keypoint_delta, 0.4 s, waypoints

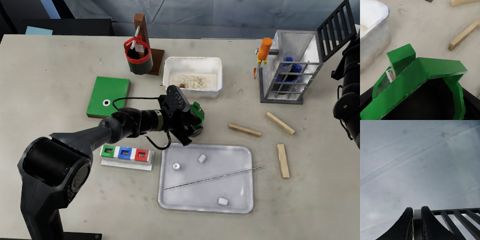R 404 548 483, 33 8 94, -27 96 2, 8. L 12 792 396, 69 63 36, 45 1 -89, 74. Camera 850, -2 90 44, 100 3 0

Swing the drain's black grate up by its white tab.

R498499498507485498498515499 L500500500489500522511500478
